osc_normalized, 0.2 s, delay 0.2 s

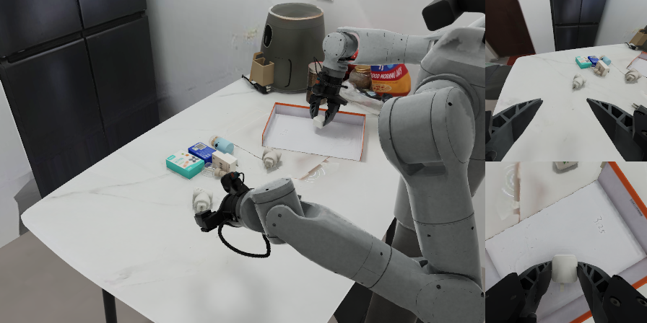R 426 -326 50, 4 26 -97, 99 -17 0, 39. L 361 302 142, 78 -24 -58, -29 -96 0, 79. Camera -123 860 817, 48 -65 -59, -80 -59 0

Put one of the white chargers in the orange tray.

[-0.007, 0.003, -0.045, -0.001, 0.004, 0.000, 0.40, 0.000, 0.000, 0.000, 0.000, 0.000, 0.000, -1.00]
